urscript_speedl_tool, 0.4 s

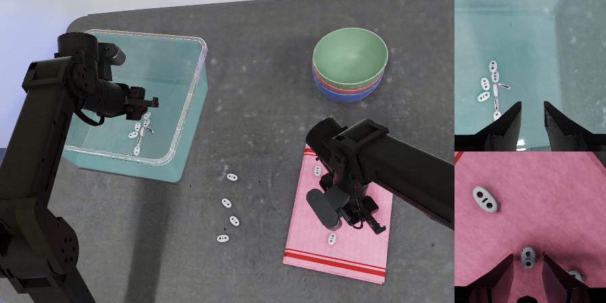R 104 823 310, 0 100 -1, -47 1 88, 25. L -284 696 491, 23 90 38, 95 -13 -28, 19. Camera 844, -13 87 48, 99 15 0

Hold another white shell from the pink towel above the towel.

speedl(in_tool([0.001, 0.005, -0.004, -0.01, 0.00, 0.00]), a=5) # right
rq_move(255) # right
speedl(in_tool([-0.062, 0.280, -0.078, -0.53, 0.17, 0.02]), a=5) # left
rq_move(200) # left
